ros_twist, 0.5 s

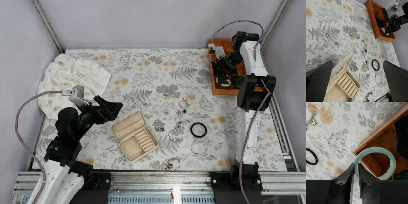R 453 -289 96, 2 44 -90, 63 -70 -33, 8. L 235 188 243, 87 -44 -20, -23 -73 64, 92. Camera -180 10 971, 51 2 -86, 1 -100 -2

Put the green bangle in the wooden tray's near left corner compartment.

right_twist: {linear: {x: 0.000, y: -0.005, z: -0.050}, angular: {x: 0.01, y: 0.03, z: 0.00}}
right_gripper: {position: 0.003}
left_twist: {linear: {x: 0.000, y: 0.000, z: 0.000}, angular: {x: 0.00, y: 0.00, z: 0.00}}
left_gripper: {position: 0.092}
